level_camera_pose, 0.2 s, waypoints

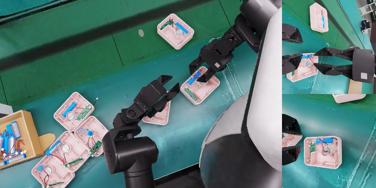R 192 824 218, -24 95 -21, 67 1 -74, 24. L 111 807 192, 62 53 58, 69 0 -73, 23. Camera 943, 0 98 18, 100 0 0
R548706304476595479567501426024 L528702298562553558569500427023

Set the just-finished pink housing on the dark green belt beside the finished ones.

R546705302475594477567500426023 L528702298562553558568500427023
